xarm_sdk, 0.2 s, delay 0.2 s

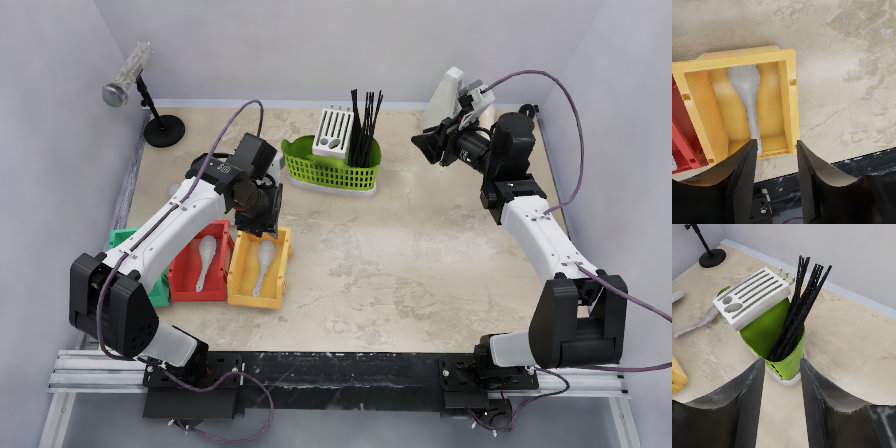R 419 -163 287, 73 67 -13, 65 -74 -16, 30. L 262 155 163, 28 -19 -94, -18 -97 14, 30. Camera -152 11 975, 47 0 -88, 1 -100 0
right.set_servo_cartesian([419.4, -163.3, 286.5, -129.7, -77.8, -8.3])
right.set_gripper_position(297)
left.set_servo_cartesian([262.1, 155.5, 163.2, 171.6, -17.7, -8.1])
left.set_gripper_position(293)

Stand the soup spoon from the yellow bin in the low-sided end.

right.set_servo_cartesian([395.8, -181.1, 284.0, -152.1, -82.9, 7.1])
right.set_gripper_position(302)
left.set_servo_cartesian([226.9, 181.5, 113.1, 177.4, -8.8, -4.9])
